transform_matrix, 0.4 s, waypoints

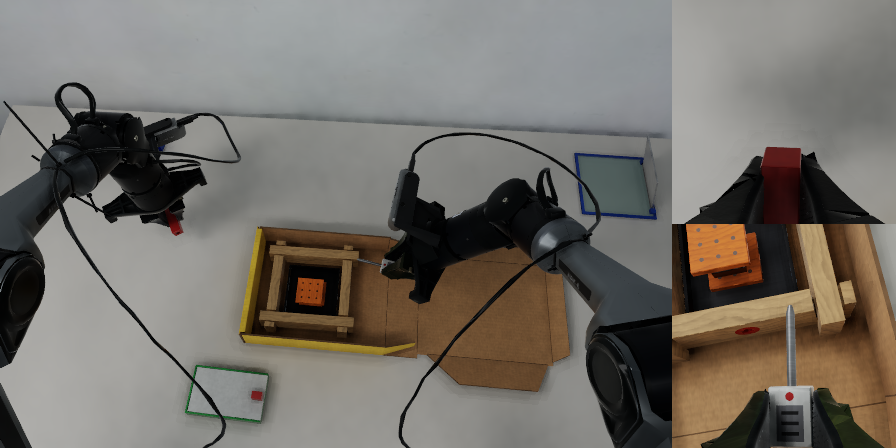R 334 -92 78, 4 56 -83, 98 -17 -7, 18. L 403 244 60, 7 -6 -100, 45 -89 9, 14. Camera 14 -31 821, 45 3 -89, 6 -100 0
right matrix: 0.183 0.982 0.035 0.334 0.808 -0.171 0.564 -0.092 0.560 -0.075 -0.825 0.078; gripper: 0.018
left matrix: 0.892 0.446 0.070 0.403 0.450 -0.891 -0.062 0.244 0.035 0.087 -0.996 0.060; gripper: 0.014

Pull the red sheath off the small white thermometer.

right matrix: 0.027 1.000 0.006 0.314 0.864 -0.027 0.502 -0.109 0.502 -0.009 -0.865 0.046; gripper: 0.004
left matrix: 0.883 0.469 -0.004 0.385 0.469 -0.883 0.000 0.264 -0.003 -0.002 -1.000 0.026; gripper: 0.000
